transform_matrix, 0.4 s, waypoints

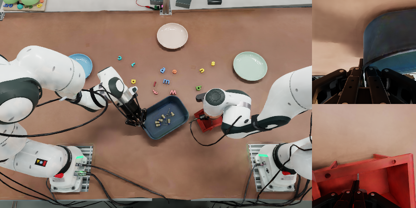R 211 -230 32, 3 -22 -98, 18 -96 22, 2. L 163 140 59, -60 -45 -66, 49 -86 14, 5. Camera -50 57 1034, 33 1 -94, -1 -100 -2
right matrix: 0.983 0.182 0.035 0.211 0.185 -0.958 -0.217 -0.230 -0.006 0.219 -0.976 0.032; gripper: 0.002
left matrix: 0.632 0.494 -0.597 0.163 0.241 -0.857 -0.455 0.140 -0.737 0.143 -0.661 0.059; gripper: 0.005

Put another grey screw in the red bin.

right matrix: 0.982 0.177 0.059 0.216 0.186 -0.962 -0.200 -0.227 0.021 0.207 -0.978 0.027; gripper: 0.000
left matrix: 0.632 0.495 -0.597 0.164 0.242 -0.857 -0.455 0.139 -0.736 0.143 -0.661 0.059; gripper: 0.000
